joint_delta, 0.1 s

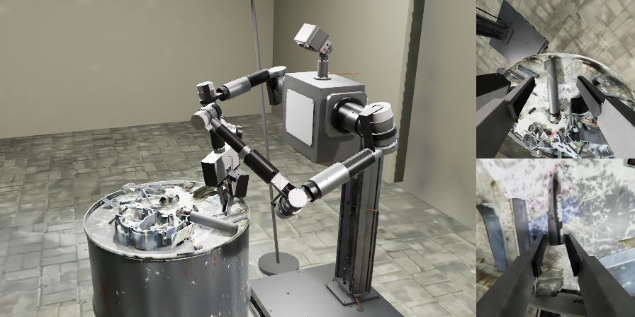R joints -12 108 5 -66 67 90 70, 422 96 15, 17 4 -98, 20 -98 0, 22. L joints 18 79 -51 -75 114 -131 -2, 477 268 153, -16 -6 -99, 73 66 -16, 51. Camera 953 1677 824, -32 -88 -34, -94 34 0

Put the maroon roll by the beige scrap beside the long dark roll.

R500500500500500500500507 L500500500500500500500499
